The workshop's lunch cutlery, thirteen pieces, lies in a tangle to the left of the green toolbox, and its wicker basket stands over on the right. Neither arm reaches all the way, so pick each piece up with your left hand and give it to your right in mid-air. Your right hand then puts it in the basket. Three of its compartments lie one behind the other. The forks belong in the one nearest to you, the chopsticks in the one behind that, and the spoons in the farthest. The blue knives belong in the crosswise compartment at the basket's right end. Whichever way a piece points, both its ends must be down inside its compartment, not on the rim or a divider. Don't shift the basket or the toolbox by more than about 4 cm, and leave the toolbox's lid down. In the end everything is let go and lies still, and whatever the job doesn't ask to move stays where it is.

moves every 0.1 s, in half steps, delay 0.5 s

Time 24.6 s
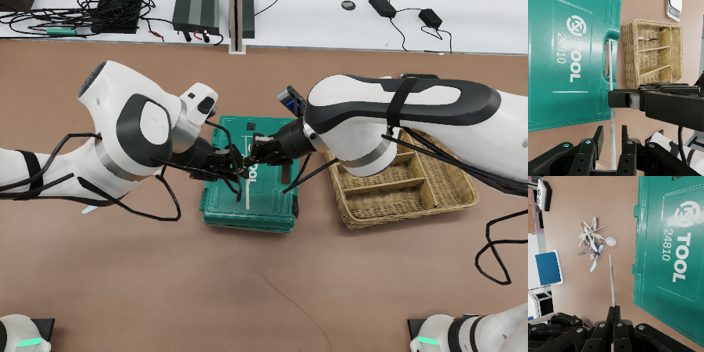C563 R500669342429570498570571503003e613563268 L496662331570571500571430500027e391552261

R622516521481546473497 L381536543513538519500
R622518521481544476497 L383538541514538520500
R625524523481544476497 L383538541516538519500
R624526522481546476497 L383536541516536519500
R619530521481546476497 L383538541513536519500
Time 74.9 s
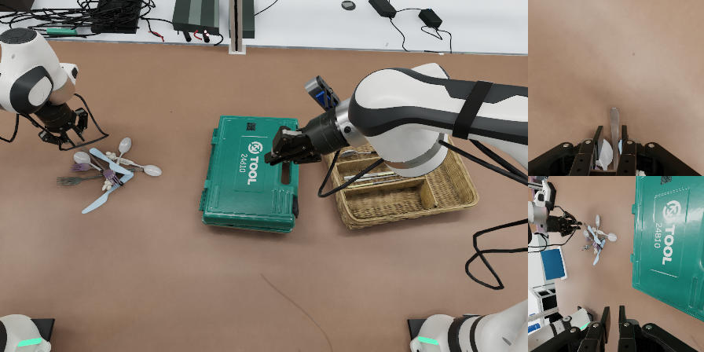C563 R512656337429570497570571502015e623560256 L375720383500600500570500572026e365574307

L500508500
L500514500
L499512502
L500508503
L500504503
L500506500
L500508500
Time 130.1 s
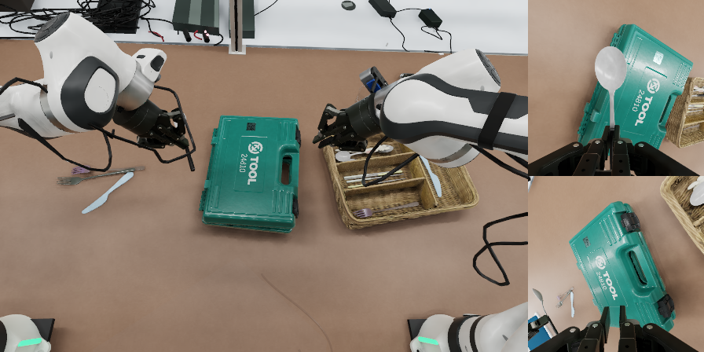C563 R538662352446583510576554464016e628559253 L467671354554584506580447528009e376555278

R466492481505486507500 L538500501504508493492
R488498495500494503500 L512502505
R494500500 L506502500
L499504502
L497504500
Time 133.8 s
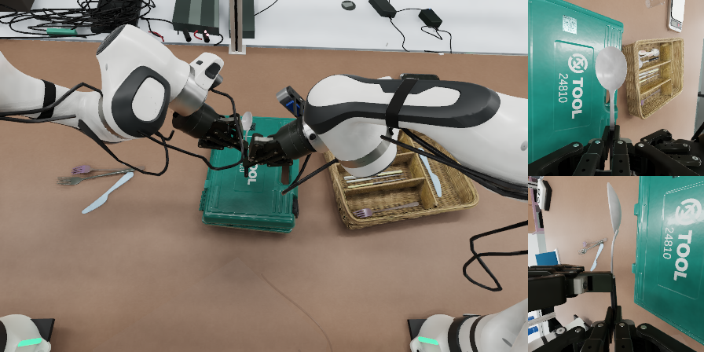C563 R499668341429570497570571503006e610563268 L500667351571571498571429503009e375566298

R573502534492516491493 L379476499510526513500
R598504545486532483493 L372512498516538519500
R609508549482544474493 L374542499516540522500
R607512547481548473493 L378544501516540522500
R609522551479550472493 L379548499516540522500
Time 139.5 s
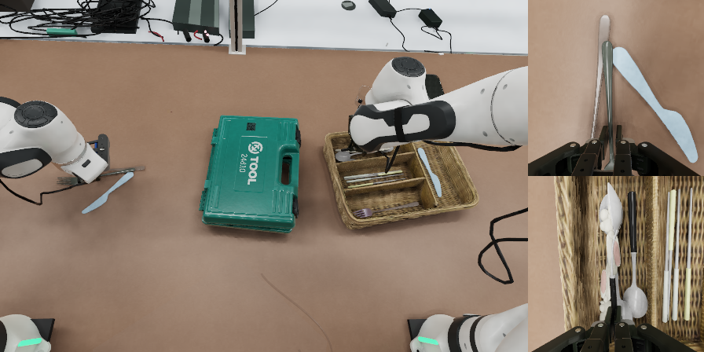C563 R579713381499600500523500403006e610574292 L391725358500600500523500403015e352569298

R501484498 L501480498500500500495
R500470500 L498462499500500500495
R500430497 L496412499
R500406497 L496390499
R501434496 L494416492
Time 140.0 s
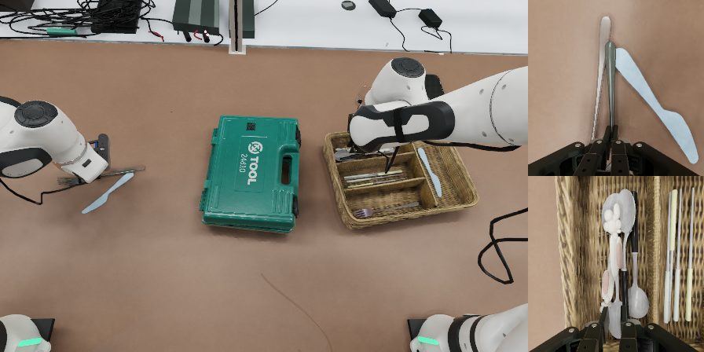C563 R579714382499600500523500403017e610574292 L391725358500600500523500403006e353568297

R498438493503490503500 L499442492495494496495
R497472497503490503500 L509448492491486489495
R498478496 L498458496492490493495
R498456493503488505500 L507448492492488493495
R494464498505488507500 L512444492494486492495
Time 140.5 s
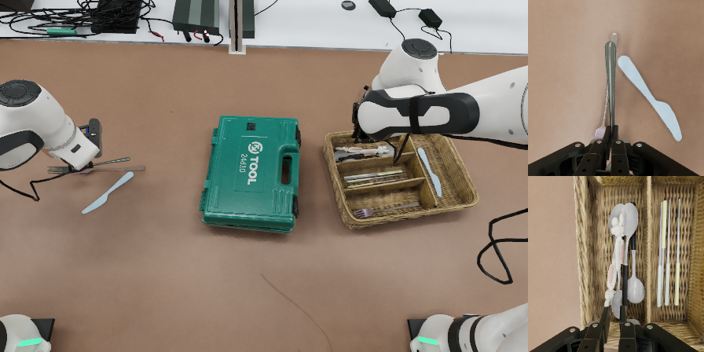C563 R579699382499600500523501403016e613569286 L391708359499600501523501403006e357559284

R482434482510480513500 L536412489489476488495
R467428471513466516500 L569404478485466484495
R442420460516460522500 L614424466483464480495
R435430450514460523500 L622456465483462483495
R425460443514460523500 L635486460483462480495
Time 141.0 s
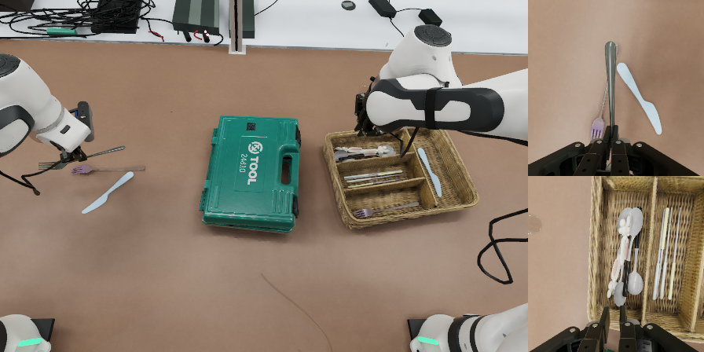C563 R578687382494600504532506405016e618565278 L393693358507600496535494406006e355555272

R419472444516462522500 L637484467484464481495
R416476441516462522500 L631486470484462481495
R415474443516460522500 L632488469484462481495
R416476444514460523500 L635488469486462480495e538502535
R416476444514462523500 L635488469486462480495e541502535
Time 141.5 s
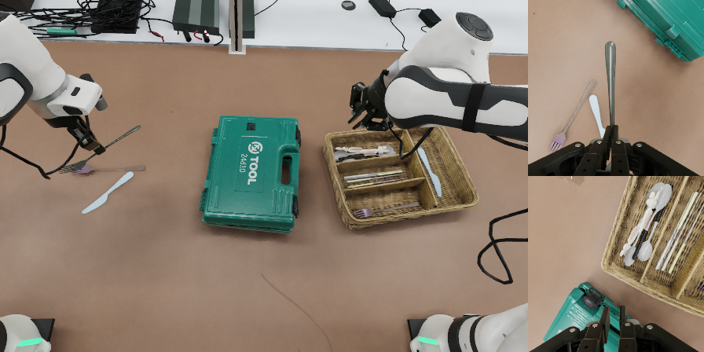C563 R565671373477597511558523422016e624561264 L416678351525596488559475424006e347556268

R418476442517462523500 L632488469483462480495
R416476441517460523500 L634488470483462480495
R416476441516460522500 L634488473484462481495
R416476444514460523500 L634486470486462480495
R426478452513466522500 L619488473489466482495
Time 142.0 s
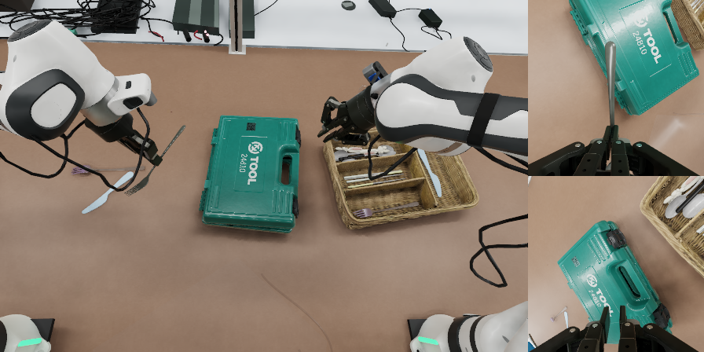C563 R542664358454588511575545452016e627559257 L452673342547587488575453454006e356556276

R433482458511470518500 L603492478489470485495
R455488472509480511500 L570496486491480489495
R469490484505488507500 L545496494495488493495
R491498495502494504500 L513498500498494499495
L504500501
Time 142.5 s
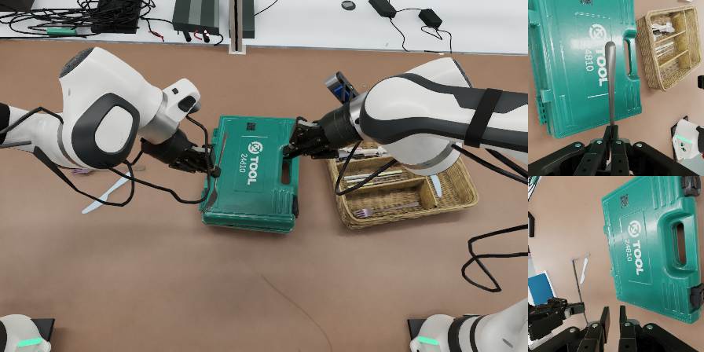C563 R520658342435576503575565489016e627559256 L488669334565575496575434490006e369558285

hold
hold
hold
hold
hold
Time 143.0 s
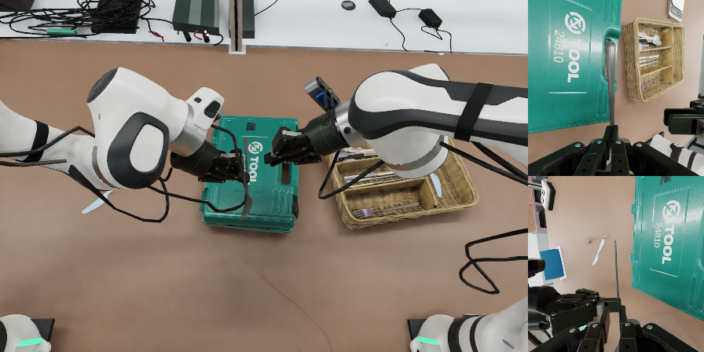C563 R512656336429571497571571503016e625560257 L501668331571571501571429503006e377560289

hold
hold
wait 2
R489510509500502500506
R479522519500502500506
R462540526500502500505
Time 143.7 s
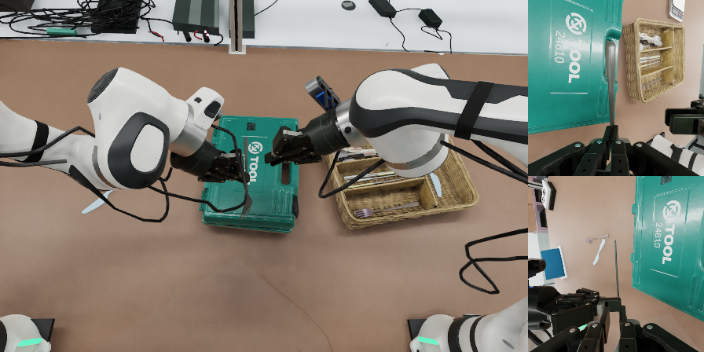C563 R512656336429571497570571503016e624560258 L501668331570571501571430503006e377560289

R451550526
R454544516
R462534507
R477518499
R486510501
R494506500
R499500502
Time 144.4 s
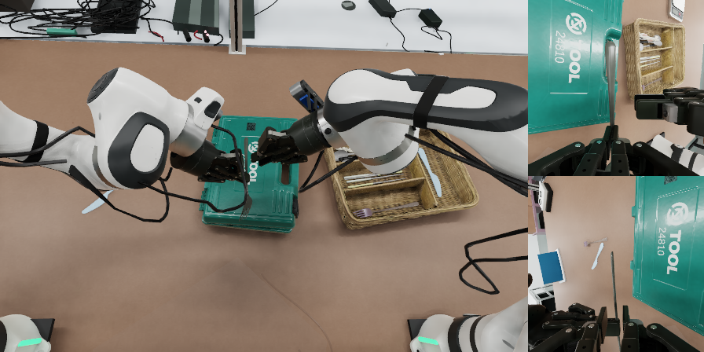C563 R503666341429571497570571502023e615562264 L501668331570571501571430503006e377560289

hold
hold
R500500500500502500477
R502500501500502500477
R500500500500500500480
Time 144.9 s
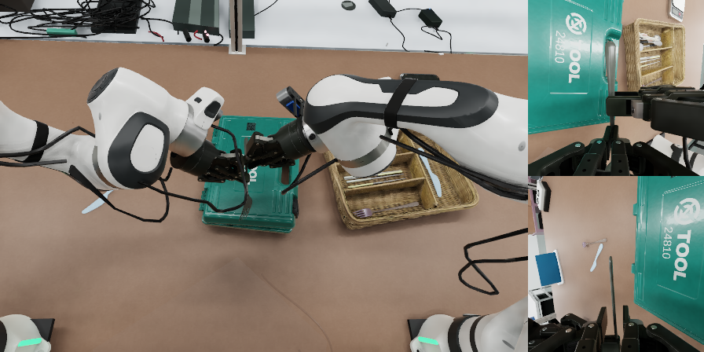C563 R499669341429570497570571502023e610563268 L501668331570571501571430503006e377560289

R500500500500500500490
R500498500500500500495
hold
hold
hold
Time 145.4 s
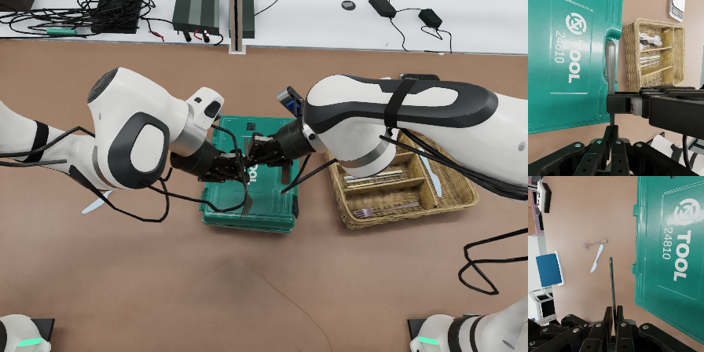C563 R499669341429570498570571501007e610563268 L501668331570571501571430503006e377560289

L500500500500500500518
L500500500500500500518
L486486498500500500516
L473474498500500500507
R520504501 L441460502502506501500
R520502501 L446470501503508503500
R531498501 L434462504505510504500
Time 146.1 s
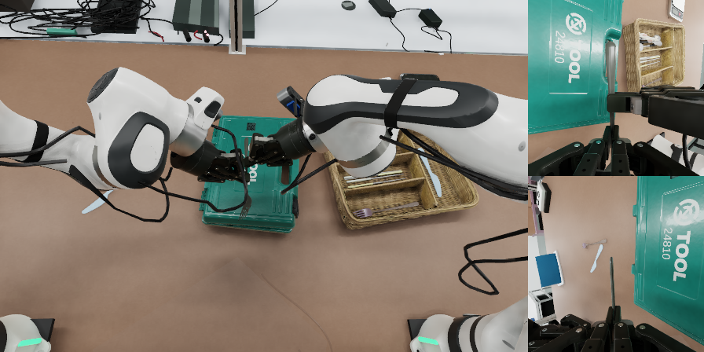C563 R499668341429570498570571501004e610563268 L501668331570571501571430503016e376559287

R517498499 L457472498503508503500
R561502500494512492496 L421496512508522509500
R602504501489526485496 L391524525514540517500
R636502498487536478496 L368536537517546520500
R634504494486540477496 L376536536517546520500
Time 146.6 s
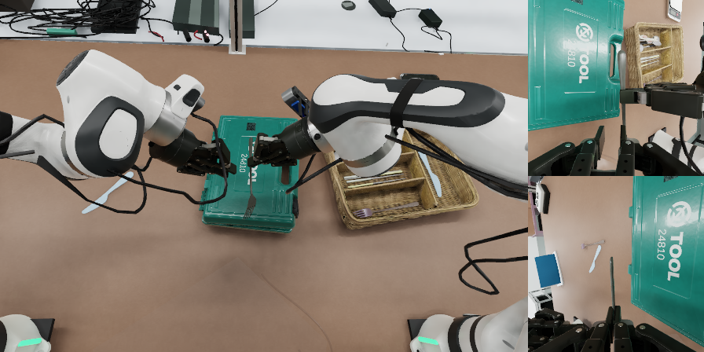C563 R502669342429570498570571501004e612563266 L491661332570572500572430499024e368556281

R630516499485540474496 L383546531519544521500
R631522502482542474496 L383546534519544521500
R632524500482542474496 L378546537520544520500
R629524500485542474496 L378546537518546518500
R628530499484542476496 L382546536517546520500e474508496
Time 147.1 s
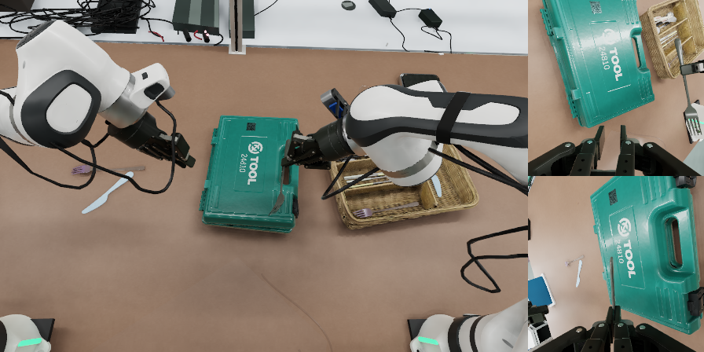C563 R528669343440579507576560476004e624560257 L463666339556582488575444465024e356556276

R629536500482542474496 L381546537519544521500
R626540501482540474496 L382544539520544520500
R623542501484542473496 L379546536518544518500
R622546499484542476496 L378548540520546520500
R621550501484542476496 L383548541520546520500
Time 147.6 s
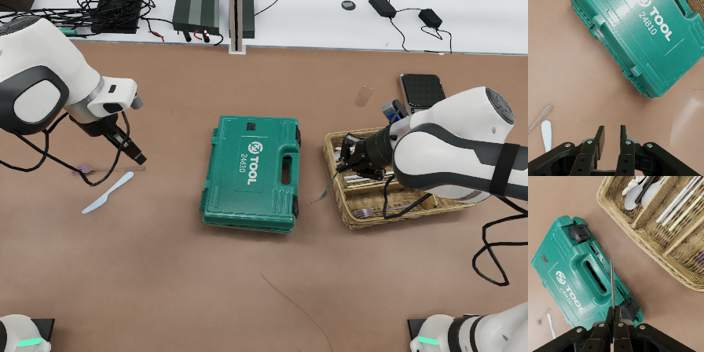C563 R559676343461591513571539441004e633559245 L434677347535592485562464430024e351557274

R605550504486536477496 L396544535518540518500
R591546505487532478496 L407538531515534516500
R558530503490522487496 L439524522511524509500e497502503
R537516503494512492496 L463516513506514505500e492504503
R511504502498504496496 L489506506504506501500
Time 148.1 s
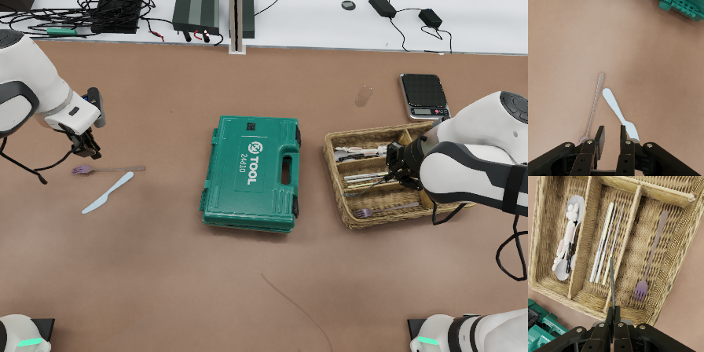C563 R593687343486599508546513412004e630560241 L402690357512599491531488406024e349557273

R503502503
hold
hold
hold
R500522500500502503496 L513518500
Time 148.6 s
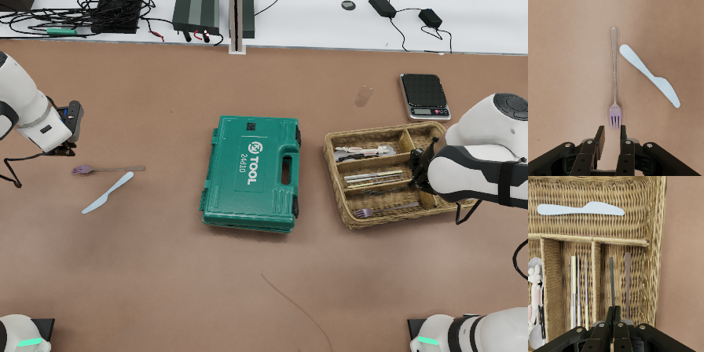C563 R611696343501600500527500404004e626559248 L384697363500600499508499400024e350556273

R498544496499504504496 L526536501
R500574494 L537560503500500503500
R500546500 L524548505
R502550501 L523564507
R500546500 L516578506500498500500
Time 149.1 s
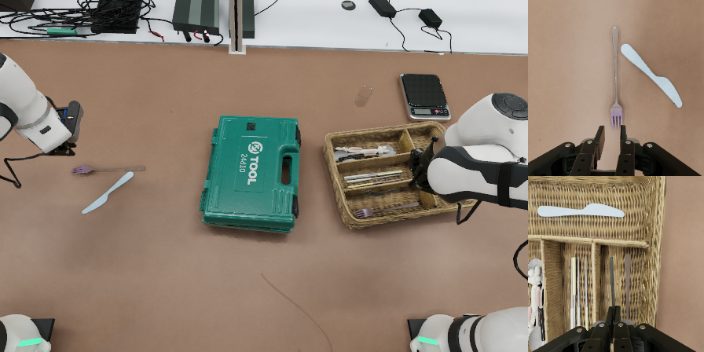C563 R611696343501600500527500404004e626559249 L384697363500600500508500400024e350557274

R498564499 L514592502
R500544503 L503560505
R502520504 L495532509
L497512503
L503506500
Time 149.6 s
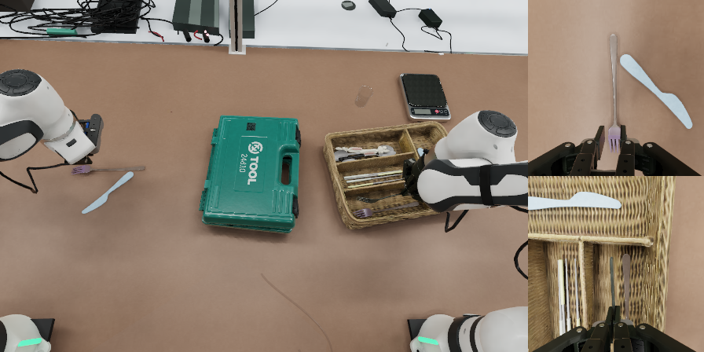C563 R611709342499600500526500403004e626560261 L392711363498600500509500400024e354561286

hold
hold
hold
R499504502 L498504499
R499506502 L498508499
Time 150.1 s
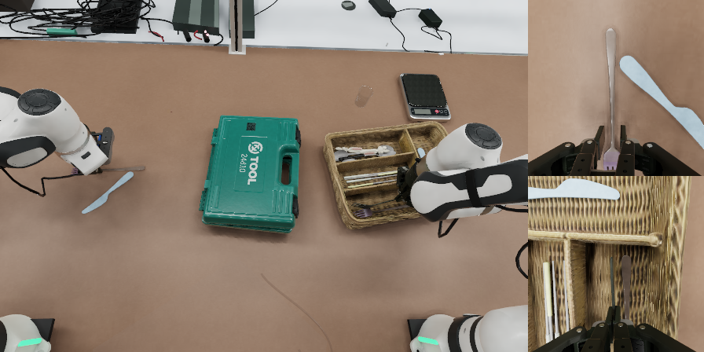C563 R611717342499600500526500403004e627562271 L393722364498600500509500400024e352569298

R500508500 L500510500
R500506500 L502510501
R500504500 L502508501
R500504500 L500508500
L502508501
R502504501 L502506501
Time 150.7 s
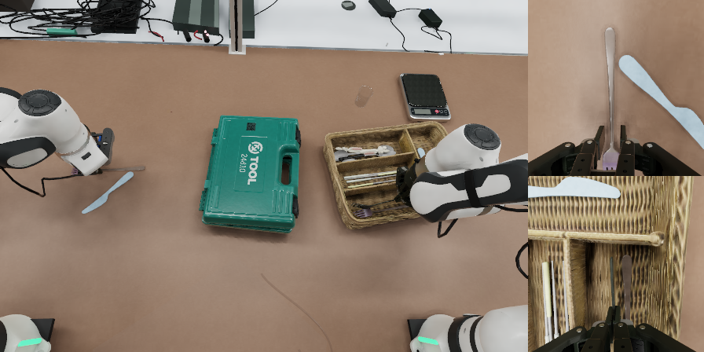C563 R611718343499600500526500403004e627562272 L392723363498600500509500400023e351570298

L502504501
hold
hold
hold
hold
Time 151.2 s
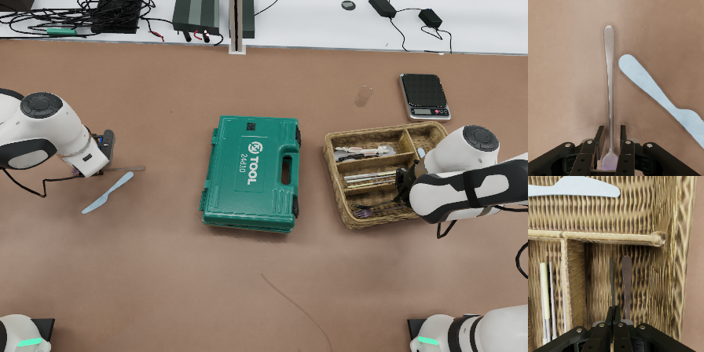C563 R611719343499600500526500403004e627563274 L392725363498600500509500400023e351571299

R500500500500500500514 L502502501500500500477
R500500500500500500510 L502502501500500500477
R500500500500500500510 L501500498500500500481
L501500498500500500490
R500482500 L498480499500500500495
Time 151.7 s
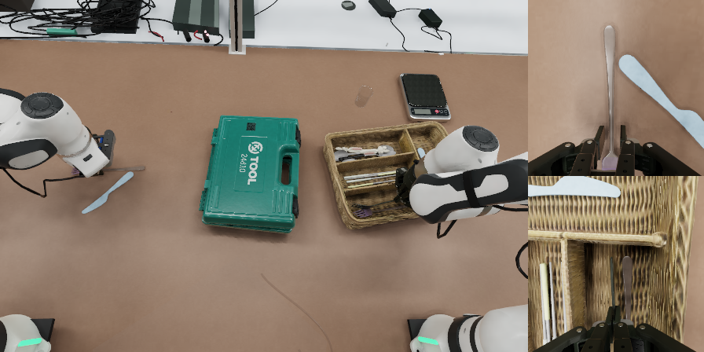C563 R611720343499600500526500403004e627563274 L393725363498600500509500400023e351571300

R498464499 L498460499500500500495
R498418499 L497412497500500500495
R498390496 L498380496
R492370493503484508500 L500378494494490498495
R492426493503484508500 L502420489491484495495
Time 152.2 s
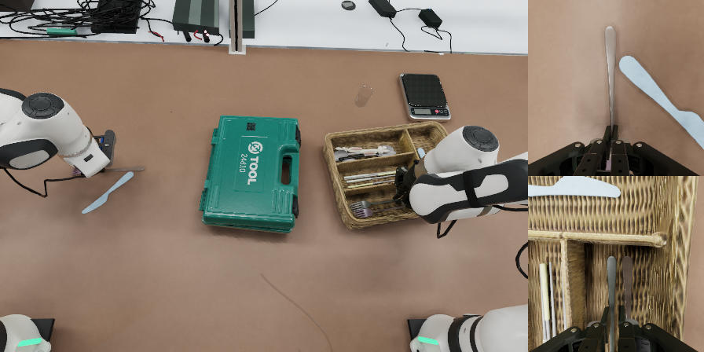C563 R611719343499600500526500403014e627563272 L393725364499600500509500400006e352570298

R492430493507482514500 L509434492489482488495
R497464497505486507500 L505440491491484489495
R469422497508480515500 L537414484488474487495
R444408491511466518500 L574402472483462483495
R409404493516462524500 L609418462480460480495
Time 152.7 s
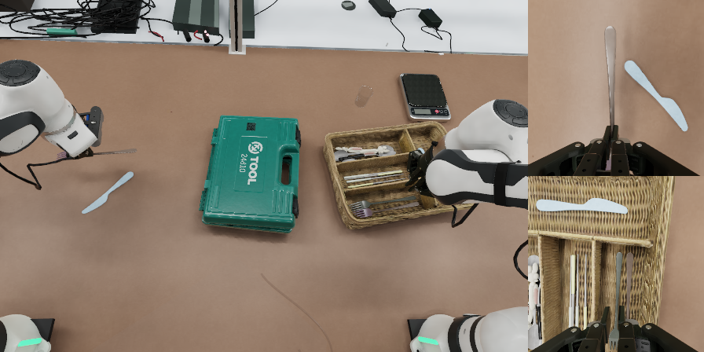C563 R610696343497600502531503405014e627559248 L393702364500600499515499401006e357558281

R398424486514462523500 L617454459480458480495
R379462488513462522500 L635482453483458480495
R376472494514462523500 L636482459484458481495
R372476495514462523500 L629484461482458482495
R373476494514462523500 L629484461482458482495
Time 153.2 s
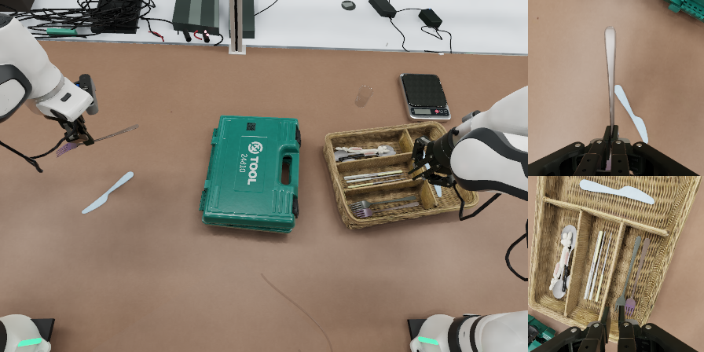C563 R602678343484598509551516415014e631561232 L404681361515598490540485409006e351555271

R372476495514462523500 L632484460483458480495
R373476494514464523500 L632484460484458481495
R373476494514464523500 L630488462484458481495
R372476495516462522500 L630486462484458481495e540504527
R372474495514462523500 L633486462483458480495e543508529
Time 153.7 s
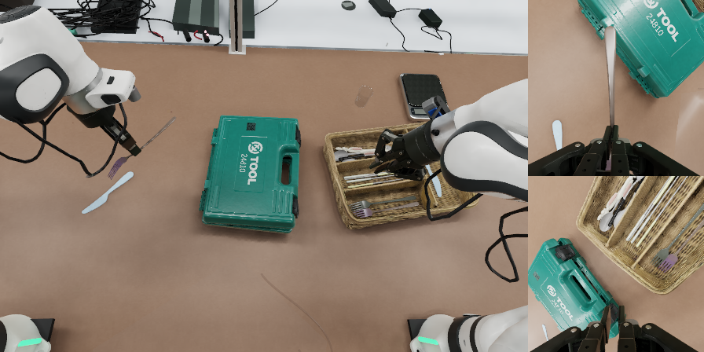C563 R571667340462592512572538441014e638562231 L438675349538591485567462436006e356555274

R372474495514462523500 L630484462483458480495
R386476494513466522500 L615488467486464483495
R400478496511472518500 L604488471487468484495
R432486497508480512500 L568494482491476489495
R456488496503488508500 L543496490495486493495
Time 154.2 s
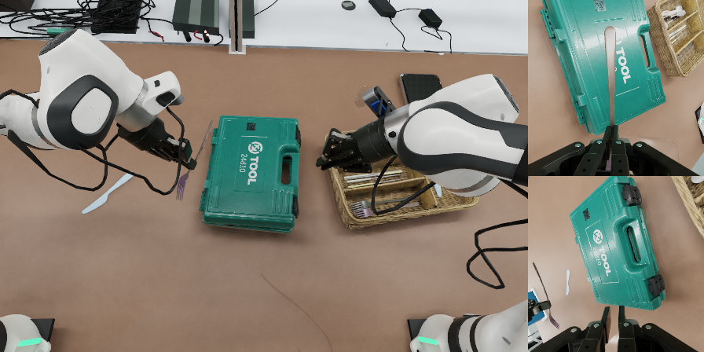C563 R538661338442581507578558475014e636560245 L473670339559581491577441473006e366556280

R484494497502494504500 L514500499497494497495
R494494498 L506498500
R497496497
R497498497
R497498497
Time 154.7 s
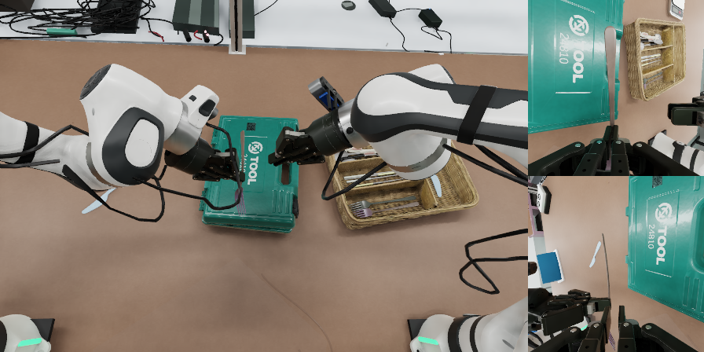C563 R512656337430572498572570502014e625559256 L499667331570571501571430503006e377558286

R497498497
hold
hold
hold
hold
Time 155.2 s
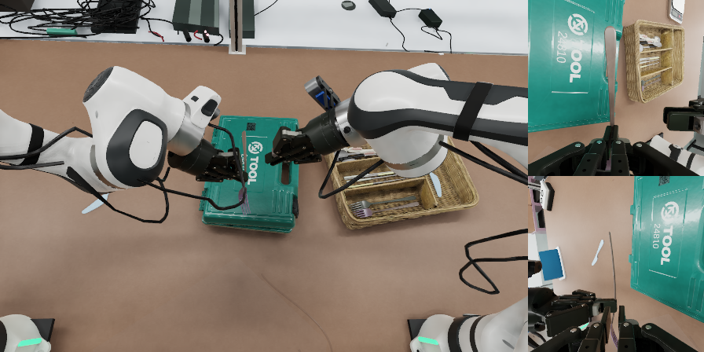C563 R512656337430571497571570503014e624560257 L500667331571571502571429505006e377559287

R491508508499500502509
R480520517499500502509
R462540526500500500506
R451552526
R452546516
R459536507
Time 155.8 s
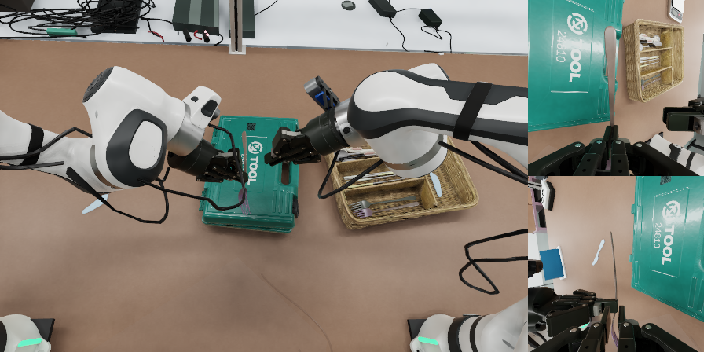C563 R511656337429571497571571503016e622560259 L500667331571571501571429504006e377559287

R476518503
R486512501
R496506502
R499504502
hold
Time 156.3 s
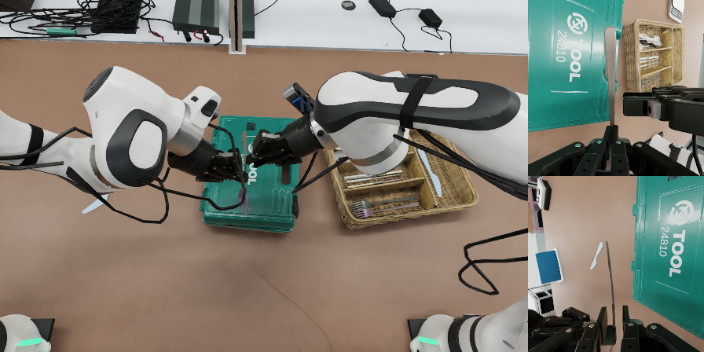C563 R502666341429571497571571503022e613562266 L500667331571571501571429504006e377559287

hold
hold
hold
R499502502500500500477
R499502502500500500477
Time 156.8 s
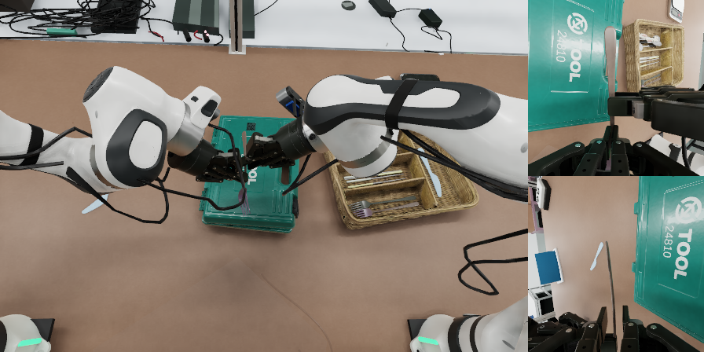C563 R499668341429571497570571503022e610563267 L500667331571571501571429504006e377559287

R499500502500500500480
R506506502500500497490
R506506502500500497490
R506506502500500497490
R506506502
R506506502
R506506502
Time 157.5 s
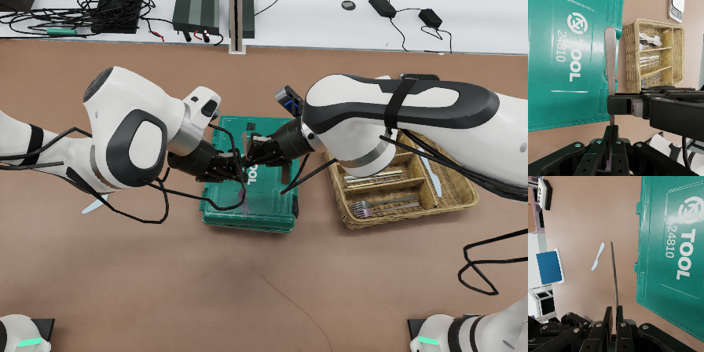C563 R498668341429570497570571503009e610563267 L500667331571571501571429504006e377559287

R506506502
R506506502
R506506502
R506506502 L499500502500500500527
R506506502 L500500503500500500527
R506506502 L487488500500500500524
R497496500 L474476496500502500515
R514494499 L446464498502504504506
R517498499 L446472498502504507500
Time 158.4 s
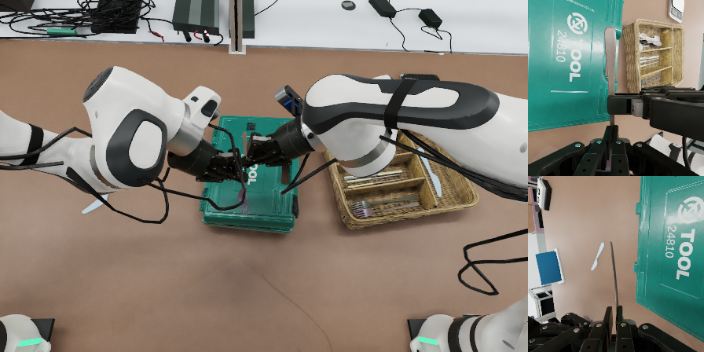C563 R498668341429570497570571502009e610563267 L500667331571571501570429504007e377558286

R532498496 L436470498502506507500
R518498497 L453478496502504504500
R559502498494514495491 L418502503504512514500
R598502500489528488491 L390534505508524525500
R634506494486538480491 L370548510509526532500
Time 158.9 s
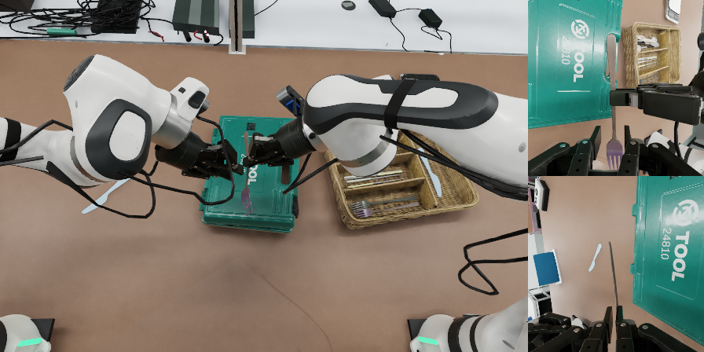C563 R500669342430571497571570502009e611563267 L494661331570571501571430503032e371556281

R631504492483544477491 L377550511511526528500
R625516496481546476491 L383556507511526528500
R625522496481546476491 L382556509509526526500
R629524498481546476491 L380552513511526528500
R627524496482546474491 L380554510511526528500
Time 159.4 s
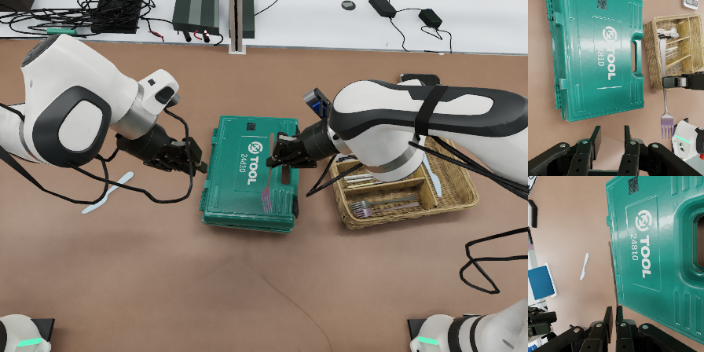C563 R517669342434575503574566487009e618561262 L472662333559580496580441489032e361554272

R625530496482546474491 L380558510511526528500
R622534497481548476491 L380558513509526529500
R623540498481548476491 L381556516511524528500e501500498
R622542497481546476491 L380556513512526529500e503500500
R619548497481546476491 L393550511510524525500
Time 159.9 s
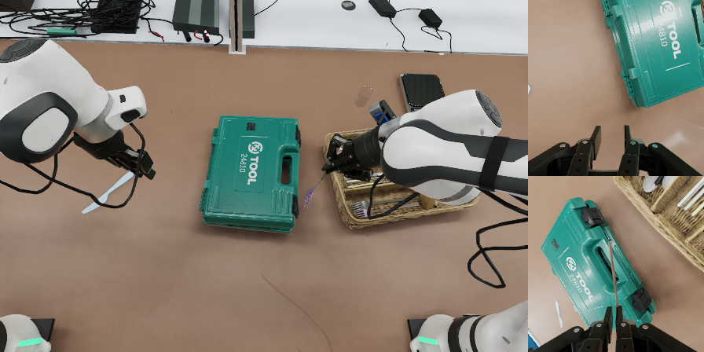C563 R554675342457590513569542441009e632559247 L437678336534594493586466461032e356553267

R615550499481546476491 L406546511509520521500
R601550500483540477491 L438530510507514514500
R588546502486536480491 L461520506505508510500
R558528503490524487491 L485508503
R537516500495514490491 L495504503
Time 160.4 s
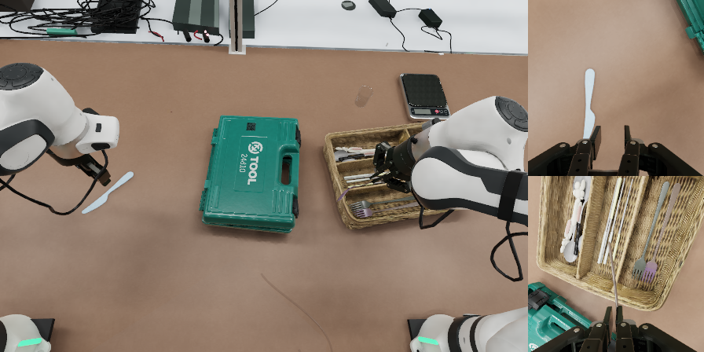C563 R583685341480598510545518412009e631560239 L409691339510599496580490441032e357552265

R510504501497506497491
hold
hold
hold
hold
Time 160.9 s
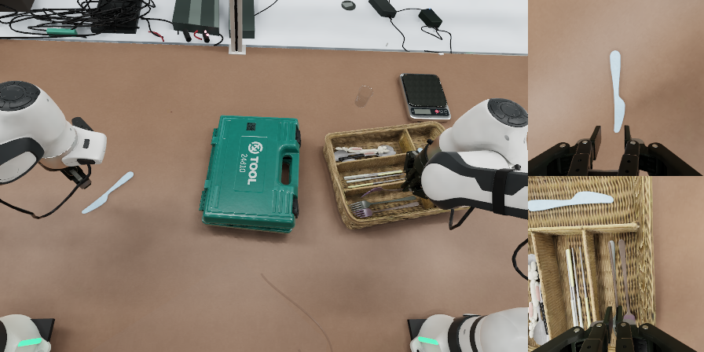C563 R606695341499600501517501401009e625559245 L397697340500600500575500434032e361552265

hold
R500520500 L508518509500500500495
R499538502500498500491 L517534520500498500495
R500562503 L526568531
R502572504 L534588534
R502562501 L525602529e735566534
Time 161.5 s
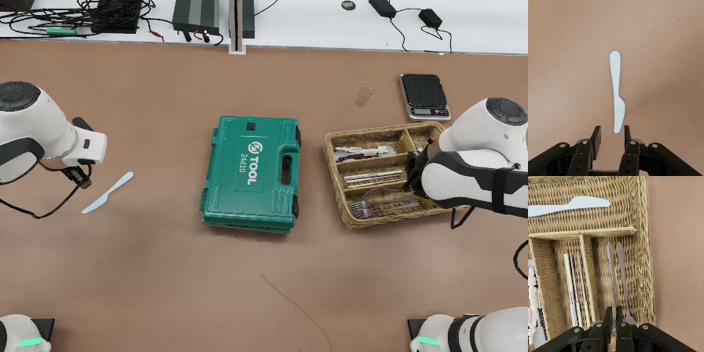C563 R606696341499600500515500401009e625559247 L397697340500600500575500434032e364552266

R500550503 L516618524e702582553
R499526502 L511612509e649578557
R499518502 L507596498e600566552
R499506502 L503554497e544536532
L506506502
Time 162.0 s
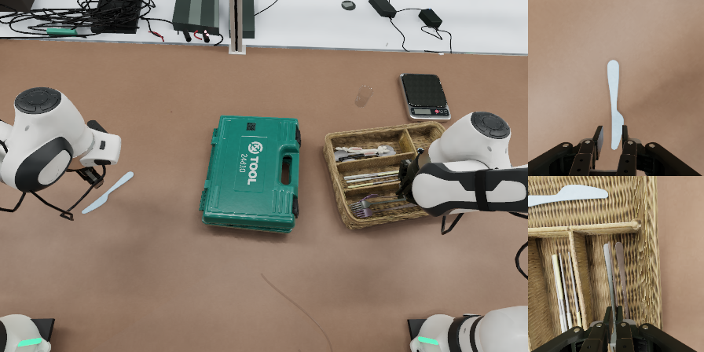C563 R607708341499600499516500401009e625560259 L401706345500600500576500435027e387554271

L502488501
L498498496
hold
hold
hold
